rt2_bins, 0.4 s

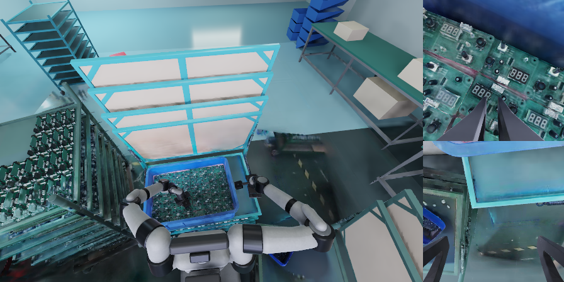R 314 -298 212, 3 -2 -100, 100 0 3, 89. L 296 114 39, -48 -28 -83, -51 86 0, 11. Camera -76 -41 1218, 61 -3 -79, -8 -100 -2

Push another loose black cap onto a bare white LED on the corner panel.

0 128 128 128 128 128 128 2 153 100 128 128 127 165 225
